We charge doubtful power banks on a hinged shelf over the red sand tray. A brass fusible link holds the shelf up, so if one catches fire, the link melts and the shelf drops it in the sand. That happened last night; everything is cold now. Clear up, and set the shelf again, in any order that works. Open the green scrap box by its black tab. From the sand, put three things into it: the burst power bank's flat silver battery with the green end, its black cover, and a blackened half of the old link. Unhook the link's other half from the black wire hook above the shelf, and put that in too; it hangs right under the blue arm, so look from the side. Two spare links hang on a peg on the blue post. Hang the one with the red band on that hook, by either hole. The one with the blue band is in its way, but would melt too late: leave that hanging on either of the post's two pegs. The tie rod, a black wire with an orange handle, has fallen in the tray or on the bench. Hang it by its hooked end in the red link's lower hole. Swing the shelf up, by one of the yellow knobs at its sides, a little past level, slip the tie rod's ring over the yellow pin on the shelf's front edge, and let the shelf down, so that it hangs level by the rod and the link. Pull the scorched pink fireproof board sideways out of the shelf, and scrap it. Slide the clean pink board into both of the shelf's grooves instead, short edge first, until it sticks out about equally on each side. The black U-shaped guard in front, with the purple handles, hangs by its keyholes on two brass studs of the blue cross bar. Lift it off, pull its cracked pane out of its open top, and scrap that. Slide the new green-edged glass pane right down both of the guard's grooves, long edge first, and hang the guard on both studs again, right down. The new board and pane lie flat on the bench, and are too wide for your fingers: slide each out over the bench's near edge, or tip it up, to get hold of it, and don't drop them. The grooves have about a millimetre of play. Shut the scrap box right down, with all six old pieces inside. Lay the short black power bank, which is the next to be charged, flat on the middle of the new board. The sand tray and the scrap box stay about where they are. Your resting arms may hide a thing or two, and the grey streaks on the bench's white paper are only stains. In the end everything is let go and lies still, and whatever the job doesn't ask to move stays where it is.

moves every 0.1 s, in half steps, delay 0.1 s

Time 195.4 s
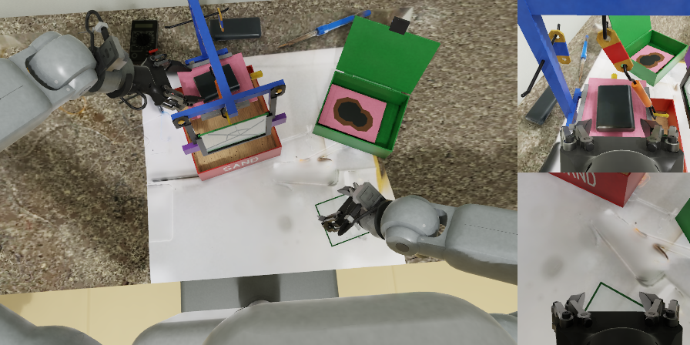C576 R541754294470591527564498577081e638637248 L467704349562573528541501409073e379608261

R500522496
R500518496
R500516496
R500510496
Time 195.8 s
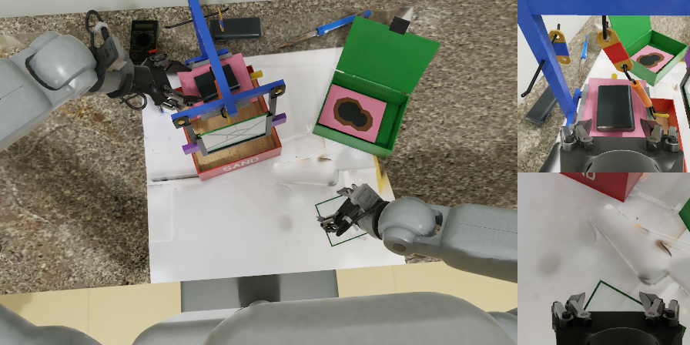C576 R541758294470591527564498577081e637638250 L467704349562573528541501409073e379608261

R500510496
R500510498
R502512496e496492514
R502510498e496492516
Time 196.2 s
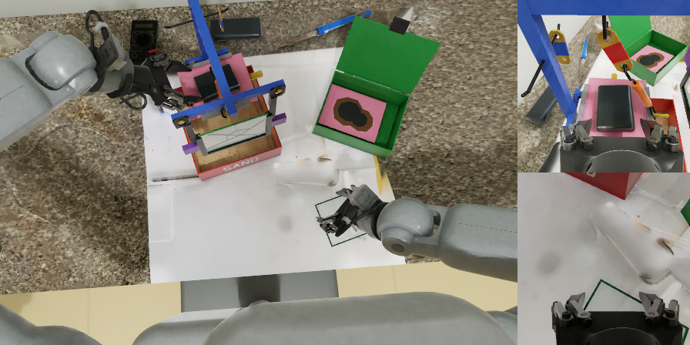C576 R541759294470591527564499577081e637639251 L467704349562573528541501409073e379608261

R502506500
R504504500
R504504498
R504504498
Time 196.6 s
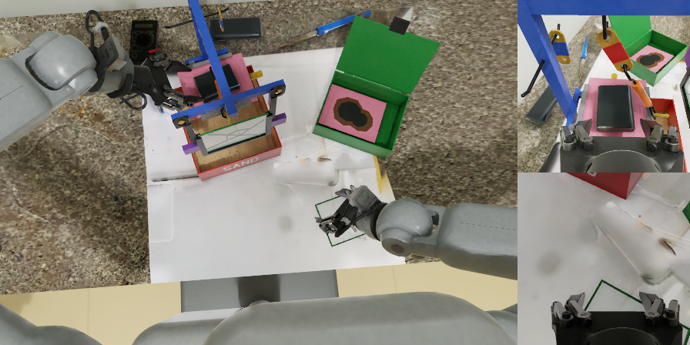C576 R540760294469591527564499577082e637638252 L467704349562573528541501409073e379608261

R504504498
R506504499
R506504499
R504504498
R506504499
R506504499
R504504498
R504504498
R506504499
R511504495
R517504494500502500500
R527504491
R533504490498506500500
R542504485498508498500
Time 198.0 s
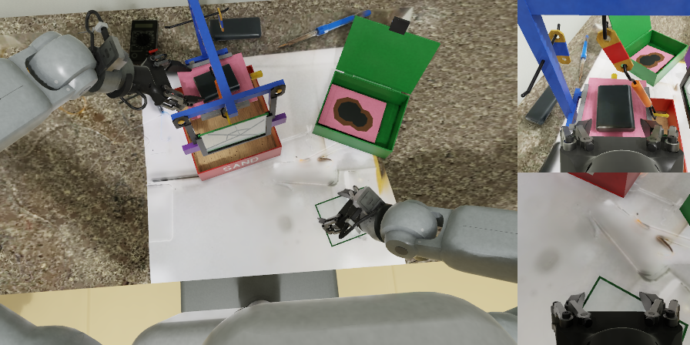C576 R543760293469591528564499577082e638637250 L467704349562573528541501409073e379608261

R548504484498508498500
R553504480498508500500
R555504482498510500500
R555504482498512498500
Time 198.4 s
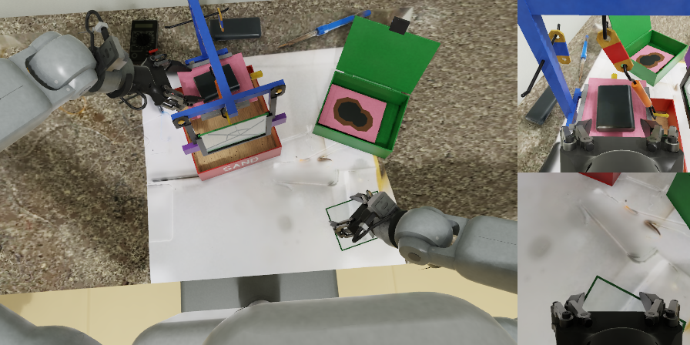C576 R550760291470591529568499574082e640634241 L467704349562573528541501409073e379608261

R553504480498512498500
R551504476498510500500
R551504476498510500500
R551504476498512498500
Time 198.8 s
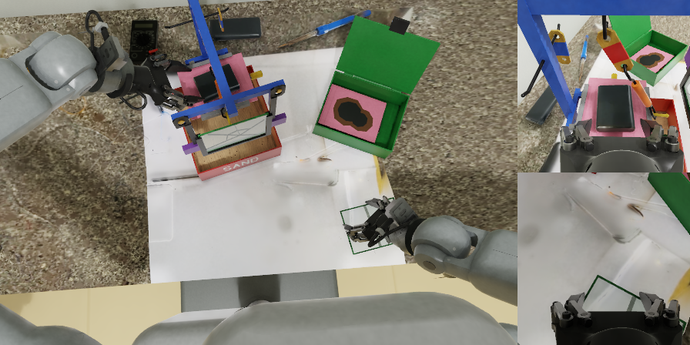C576 R559760289472591531572499569082e642632231 L467704349562573528541501409073e379608261

R549504476498512498500
R550504474498510500500
R550504472498510500500
R551504474498510498500
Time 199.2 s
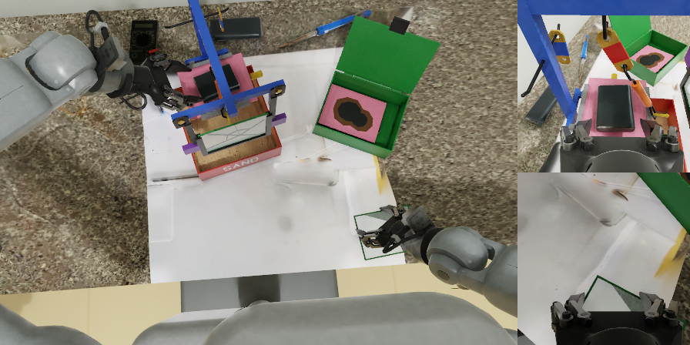C576 R568760285474591533577499564082e642628219 L467704349562573528541501409073e379608261

R550504472498510498500
R550504472498510500500e494486437
R552504470498512500500e492486437
R552504472498512498500
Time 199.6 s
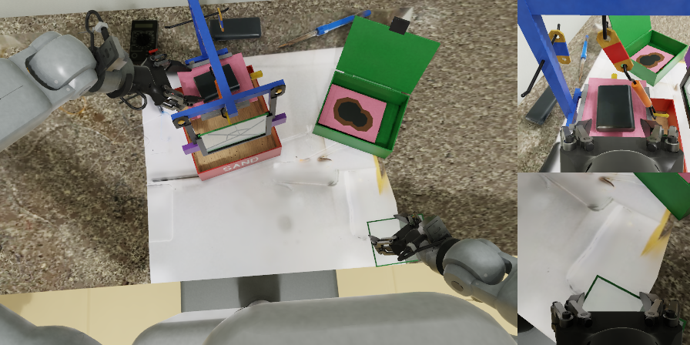C576 R576760281476591534581499559082e642625210 L467704349562573528541501409073e379608261

R550504472498512498500
R544504471498510500500
R544504471498510500500
R537504474498508498500
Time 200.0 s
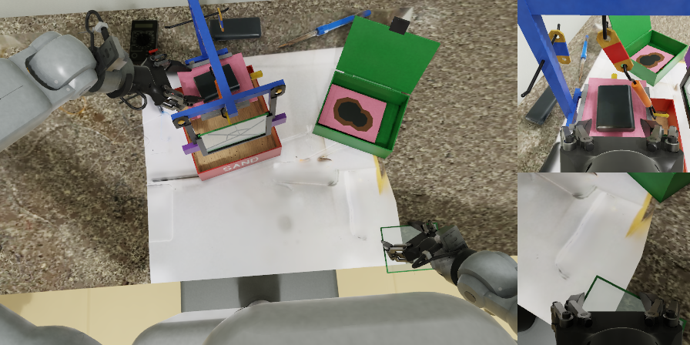C576 R584760277478591536584499554082e640623202 L467704349562573528541501409073e379608261

R533504478498506498500
R518504484
R511504489
R503478494
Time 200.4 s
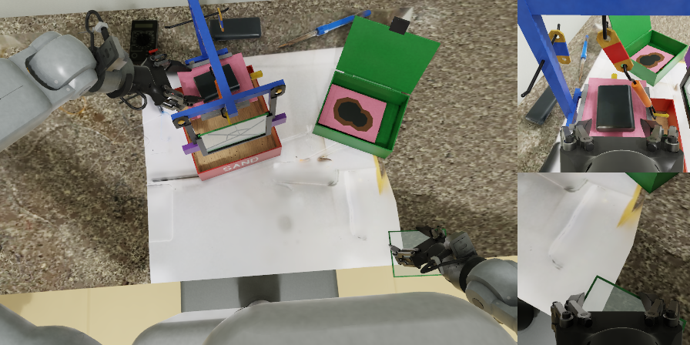C576 R587760275479591536586499552082e639621198 L467704349562573528541501409073e379608261

R500452498
R496458503
R502482502
R502498496
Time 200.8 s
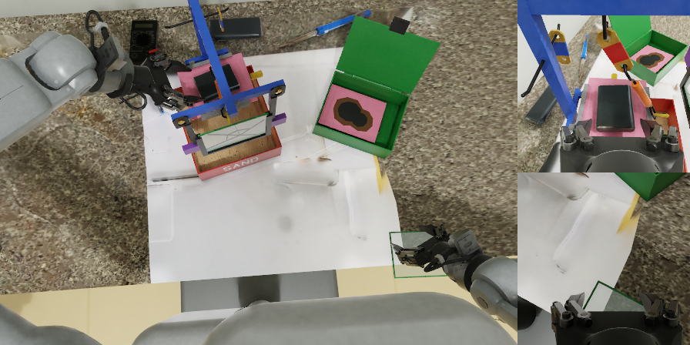C576 R587754275480591536586499551082e637619193 L467704349562573528541501409073e379608261

hold
hold
L487492474503506490492
L476482449506510483492
L467482440506508481494
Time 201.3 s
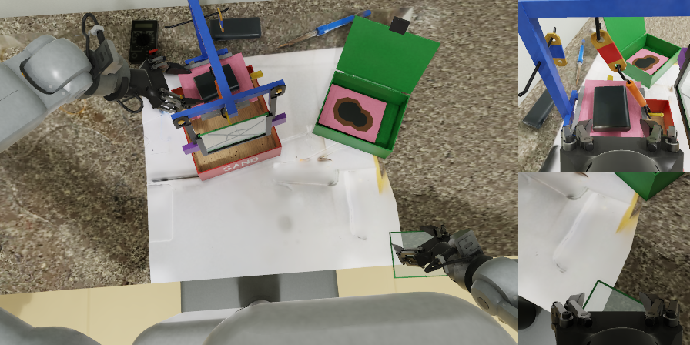C576 R587754275480591536586499551082e637619193 L465703346566570528538501407069e377610258

L475478437507510479489
L474476434507512479491
L471478436507510479493
L475482437507510479488
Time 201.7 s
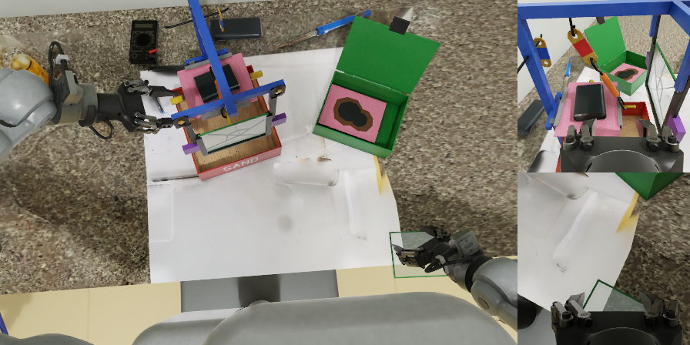C576 R587754275480591535586499551082e637619193 L459698333577558525531500405058e368615242

L478486433504510480489
L481488437504508482492
L489498438506506483480
L498508437504506482482
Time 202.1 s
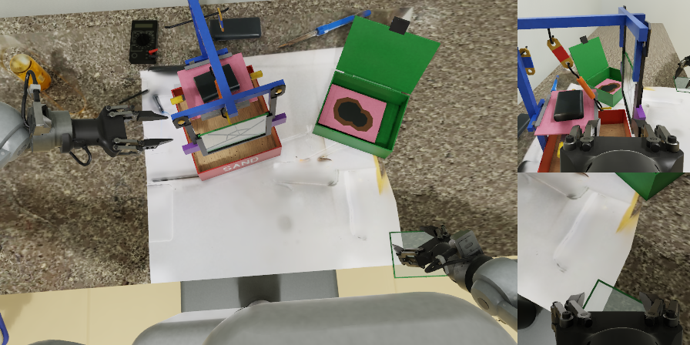C576 R587754275480591535586499551082e637619193 L455695318587544522524501403043e363622228

L501512442502504486487
L500508464501502492500
L512510481504498484500
L522514489507494479500
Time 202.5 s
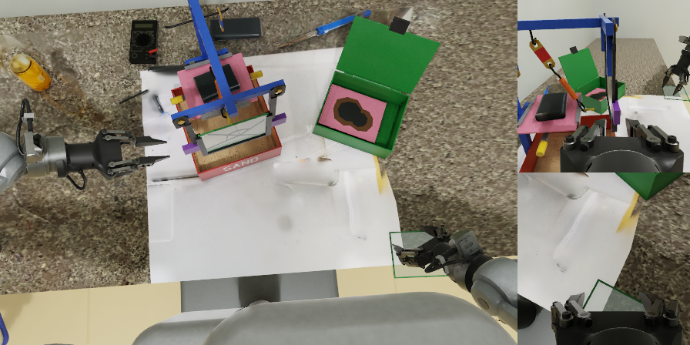C576 R587754275480591535586499551082e637619193 L455696311591536522523501403030e362626221

L516520488502492484500
L514512498501494490500
L513506506503494490500
L513508506501494490500
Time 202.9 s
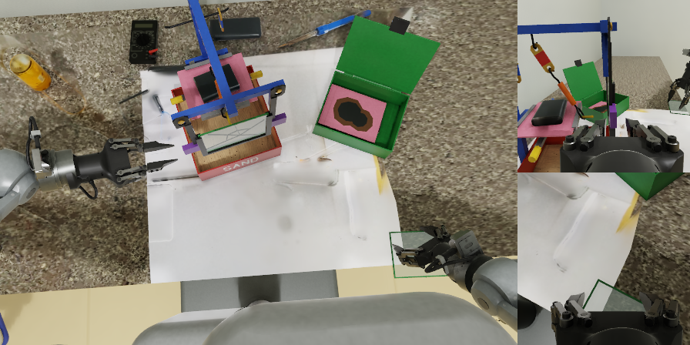C576 R587754275480591535586499551082e637619193 L459699310593525528528502404030e362627223

L509510505501494492500
L509508505501496494500
L509506505501496494500
L509506507503496492500
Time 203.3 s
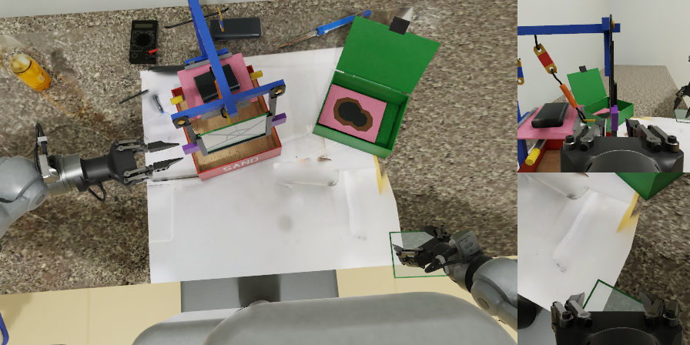C576 R587754275480591535586499551082e637619193 L460700311593520531531501405030e362627225

L506506503501496494500
L502506500e498512496
L500502502e499510492
hold
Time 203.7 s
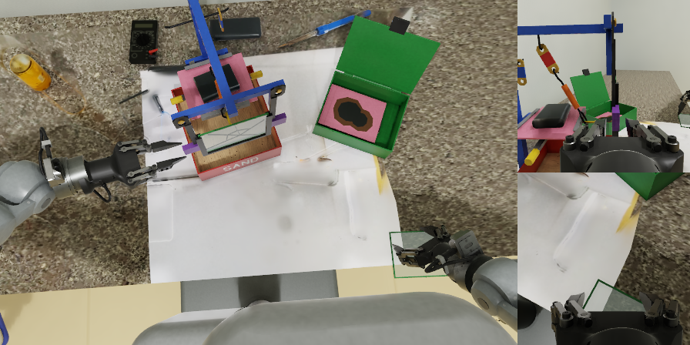C576 R587754275480591535586499551082e637619193 L461700312593517533533501406030e363628227

hold
hold
L517504506500500500493
L537508513500500500494
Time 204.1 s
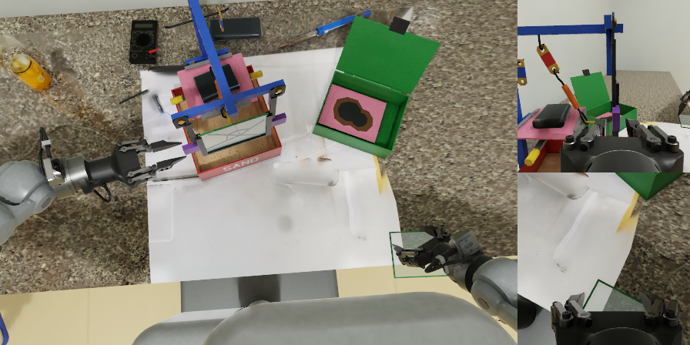C576 R587754275480591535586499551082e637619193 L462701312593517533534500406029e363629227

L545506511502502500493
L541506509
L527504507
L518502504e502512504
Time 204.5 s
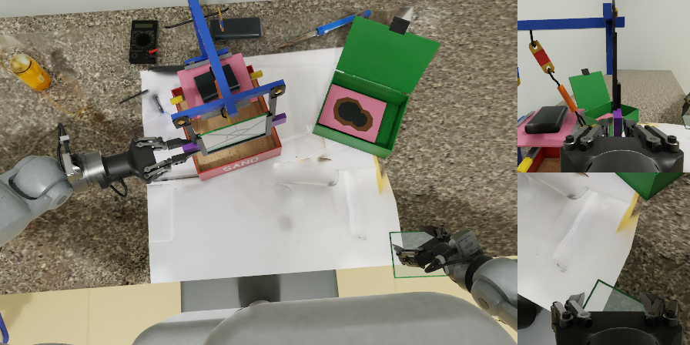C576 R587754275480591535586499551082e637619193 L469702315593517533533501406023e364629234

L506500503e499512494
hold
L500500500500500500478
L500500500500500500478
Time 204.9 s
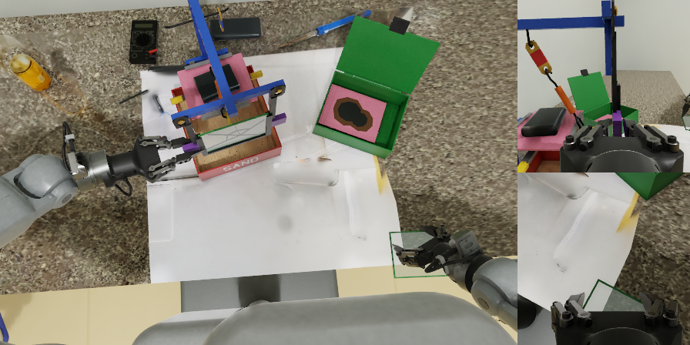C576 R587754275480591535586499551082e637619193 L471702315593517533533501406018e364630235

L500500498500500500486
L500500500500498500490
L500500500500500500490
L500500500498500500490
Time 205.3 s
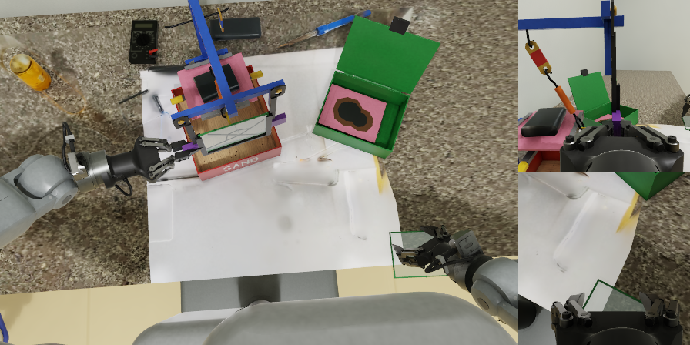C576 R587754275480591535586499551082e637619193 L471702315593517533533501406011e364630234

L500494496494500499490
L503488492492500497490
L503482494
L500476500
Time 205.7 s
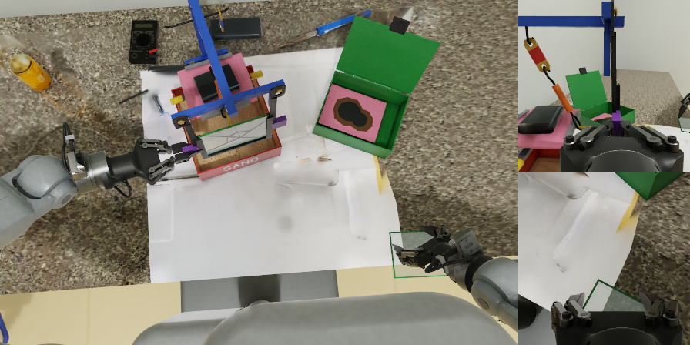C576 R587754275480591535586499551082e637619193 L471702314593518532533497406011e364630233

L502474502
L502476502
L502482502
L502488502504500500490
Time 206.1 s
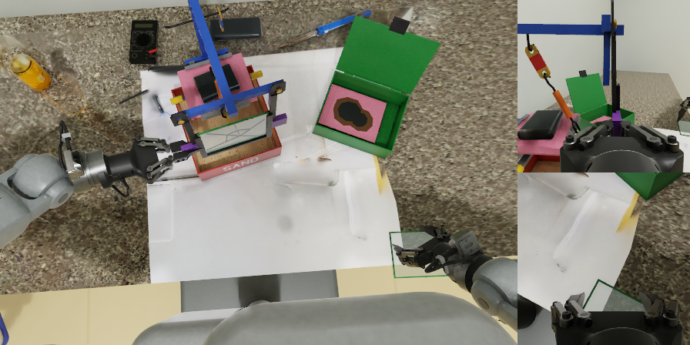C576 R587754275480591535586499551082e637619193 L471698314593518532533497406011e363629231

L502492500
L504494498
L504496497
L504498497
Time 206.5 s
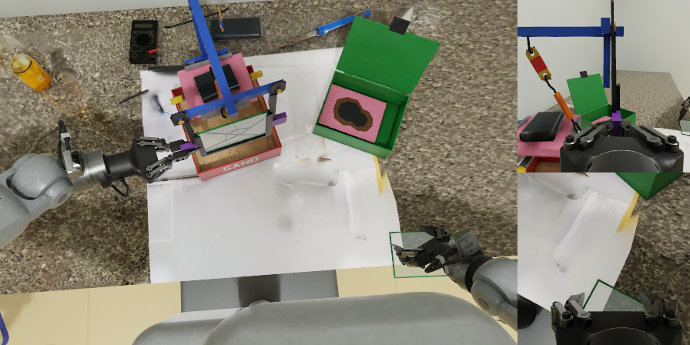C576 R587754275480591535586499551082e637619193 L471698314593518532533498406011e363629230

L504500497
L505500495e498510496
L505502495e498512496
L502500496
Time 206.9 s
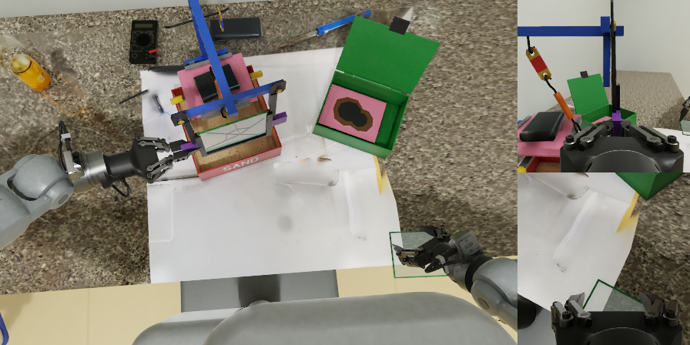C576 R587754275480591535586499551082e637619193 L471698314593518533533499406011e363630230

L502498498
L502496500502500500490
L502494498
L502494496
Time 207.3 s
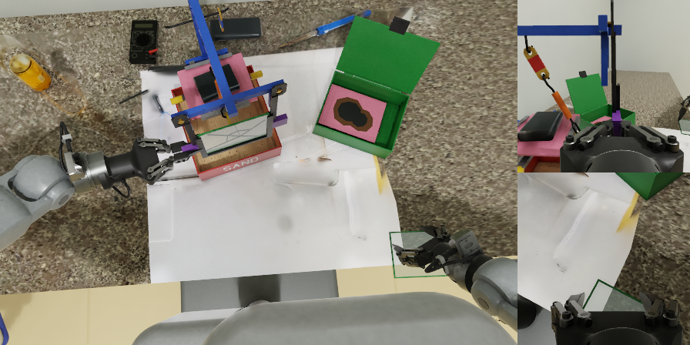C576 R587754275480591535586499551082e637619193 L471699313593518532533499406011e363631230

L502494496504500500490
L502496496
L502494498
L502494500
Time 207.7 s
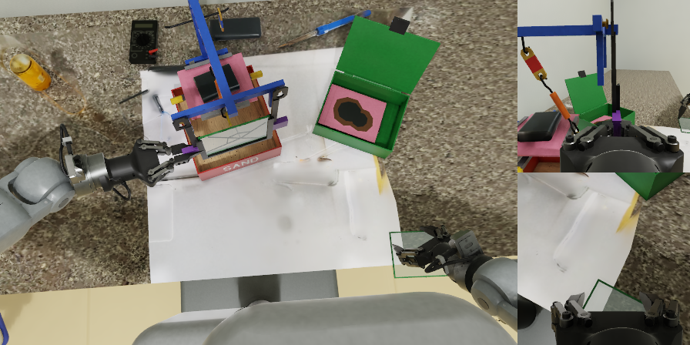C576 R587754275480591535586499551082e637619193 L471699312593518532533500406011e363631229

L502494500
L502494500
L502496502
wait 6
R484494486499506508488 L528506499509502507490
R467488474498512516488 L558514501519504512490
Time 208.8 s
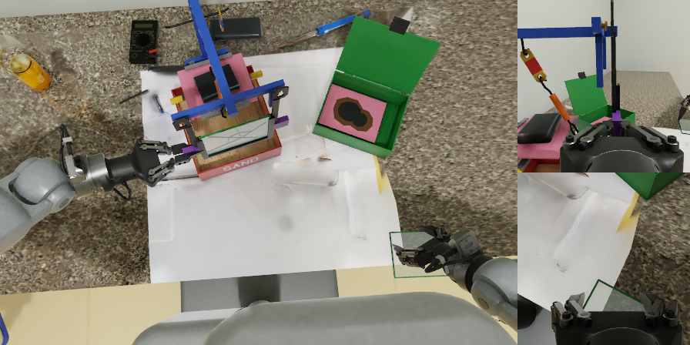C576 R586753274479591536586500550079e636618191 L473699313592519534534504406011e363631231

R460488463497514522492 L578514491518506514490
R462488463497514522485 L578516491518506514490
R466490464498516520487 L576516491518506514490
R466488468498516520490 L576516491518506514490
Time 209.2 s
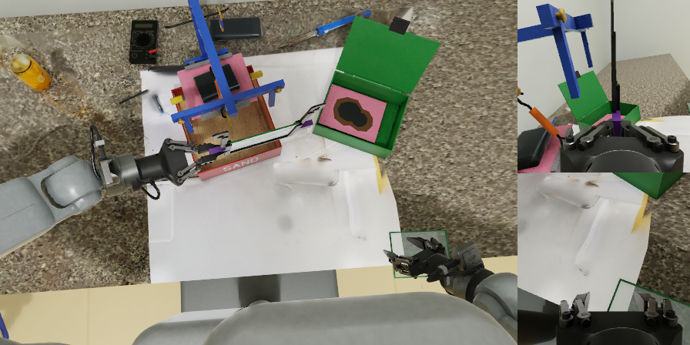C576 R578750268469587538590514542060e634616186 L488702313591524534529522407011e366631240

R467488472495516522489 L574516491520506517490
R470488478495518524491 L574518489522508517490
R478492485496516520494 L560514489518508514490
R483492494495518522494 L558516487520508515490
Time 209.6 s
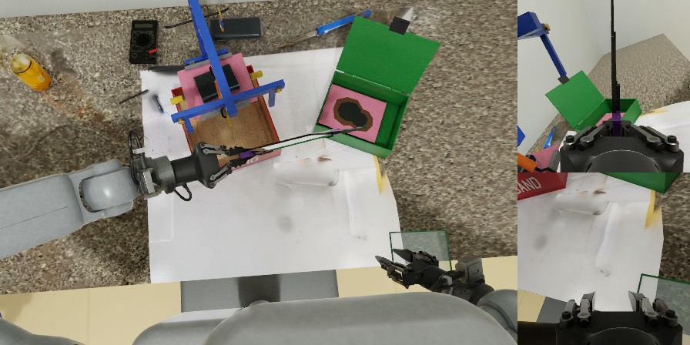C576 R571748263460583539590529531050e631615182 L501706312589530534521538410011e371632252

R478488501497522526495 L564520490528508519490
R479490506497524528491 L567522480530510520490
R479490506495524528494 L559518477532510518490
R483490508495524528491 L549522478532510518490
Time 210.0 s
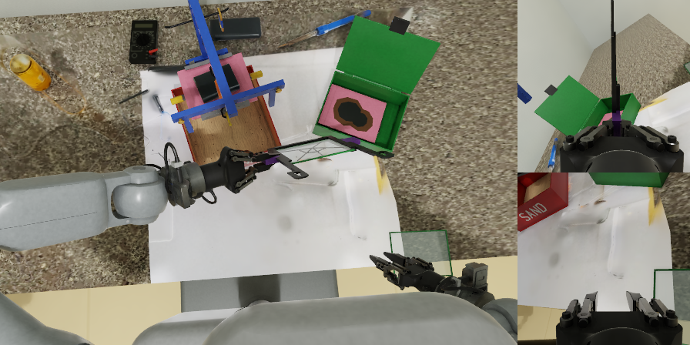C576 R566746263452577542587545518042e630616179 L512709311587534536511557419011e377633262

R481488508495524528494 L547524475530510518490e545500558
R481490508495524528491 L542534471530512516490e551506561
R481488510494524530494e492524481 L541542465533514514490
R483490510495522528491e492524481 L531558461529514512490
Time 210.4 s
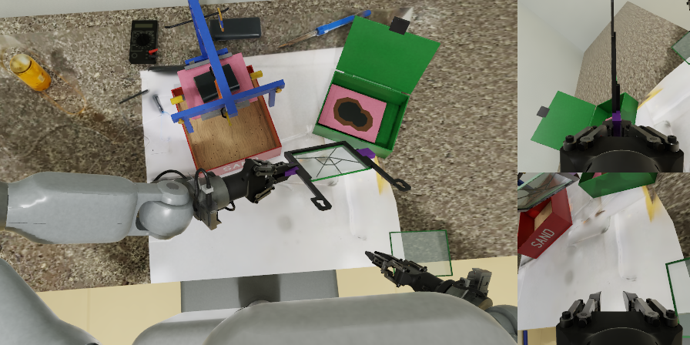C576 R562743265444568548578563501033e630618177 L521714306586535537498575434011e386635273

R486492512495520524493 L525564459525514507490
R489494509496514518500 L516554470520510504490e548522538
R489494509498514518500 L514554469518510504490e553520541
R487492508496516520500 L516558466524514505490
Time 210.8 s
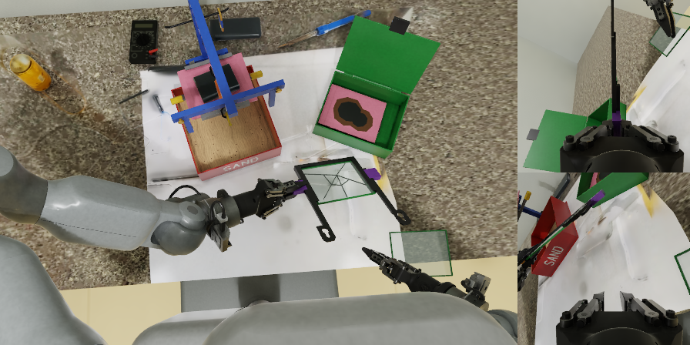C576 R558741267440559554565575489025e629622175 L527726298588532535488586451011e396642281

R487492508496516518500 L514562463522514505490
R484488512495518522500 L507540479510506503490
R482488516495522528500 L500514496e532494522
R482488518494522530500 Le533480524
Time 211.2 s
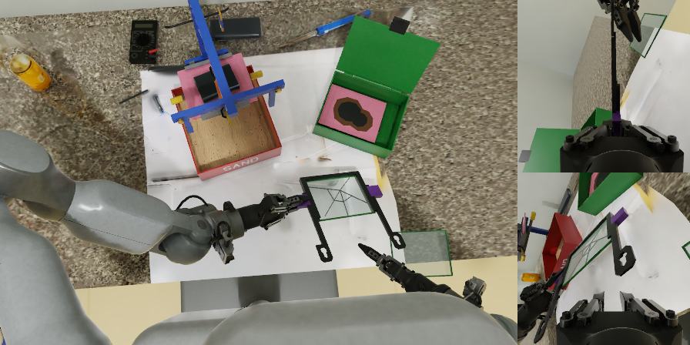C576 R556739268439553559552583480025e628625173 L529734293589531533484590459011e402647285

R482488518494522530500
R481486520494522530500
R481486520492522529500
R481486522492522529500 Le524486515
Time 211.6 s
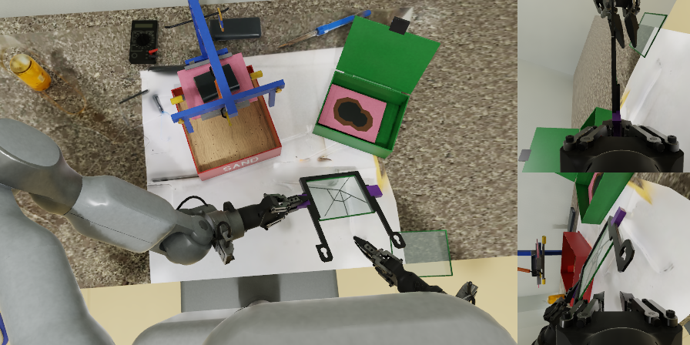C576 R552735272439542567527591468025e627631171 L529734293589531533484590459011e406644288

R481484524494522530500 Le528482519
R488492515498514518500
R490492513496512516500
R490492513496514518500
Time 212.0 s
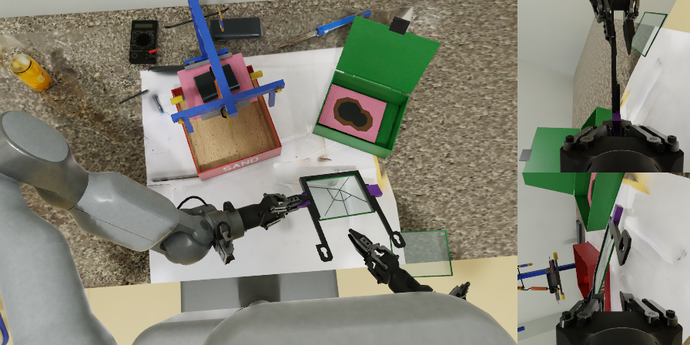C576 R549733275441535572510592463025e625636169 L529734293589531533484590459011e409642290

R486490512496514518500 Le521490513
R491494509499508512500 Le525488513
R493494509499506510500
R495496509499508510500
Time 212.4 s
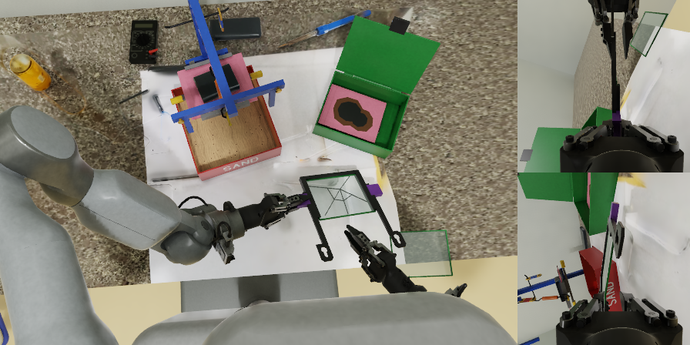C576 R547732277443531576498592461025e623639167 L529734294589531533484590460011e412640292

R493496507497508510500
R493496507497508510500
R493494507499508510500 Le515492508
R493496507499506510500 Le517492510
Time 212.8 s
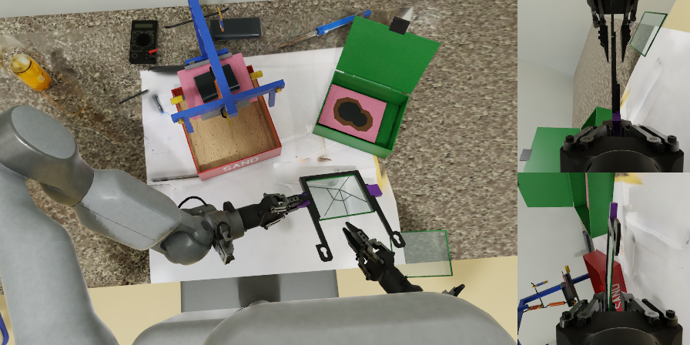C576 R546731279445529578490591459025e622641166 L528734294589531533484590459011e412640292

R495496505499504506500
hold
hold
hold
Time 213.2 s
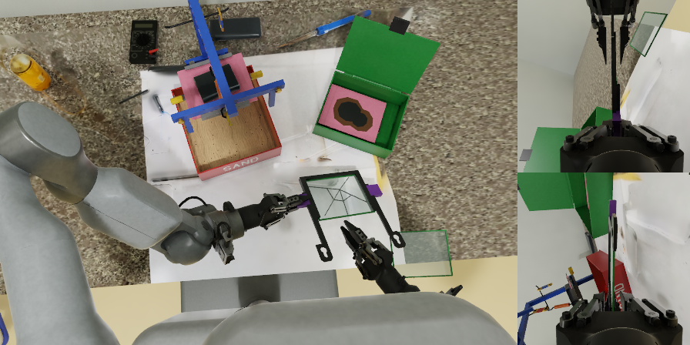C576 R545730279446527579486590459025e621643166 L529734294589531533484590459011e414639293

hold
R492508515500500500494
R482514530498500502494
R478512536500500502492
R478510532502500500495
R485508520
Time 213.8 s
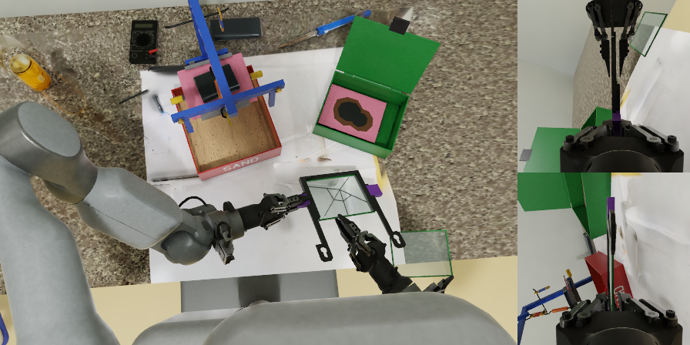C576 R542732284446528579485590459017e621648167 L529734293589531533484590459011e414639293

R492504513
R497502506
hold
R500502500498500500485
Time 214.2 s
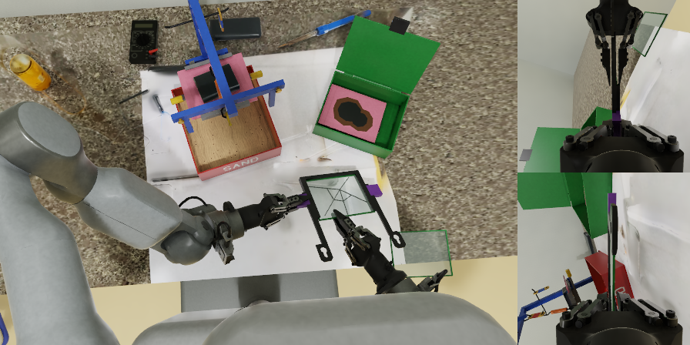C576 R540733286446527580485590459015e621652168 L529734293589531533484590459011e414639293

R502502500498500500485
R502500500500498500492
hold
Re495502495
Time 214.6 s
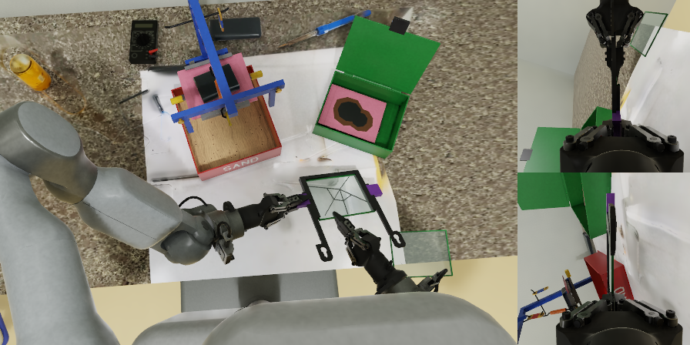C576 R540733286445528579485590458003e621652168 L529734294589531533484590459011e414639293

Re495502493
R503498492
R506496485
R513486463
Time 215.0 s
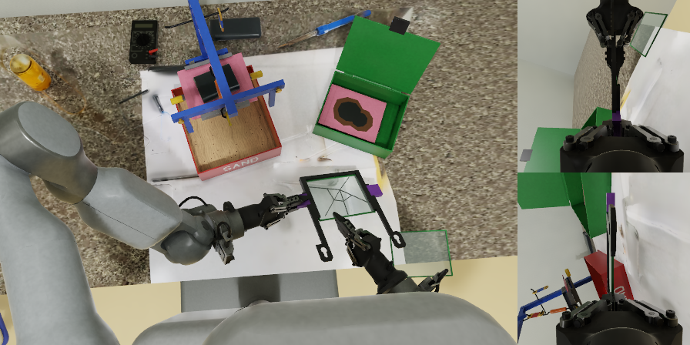C576 R541733286445527579485590459003e620651167 L529734293589531533484590459011e414639293

R516480448
R520478436
R520478434
R520476432
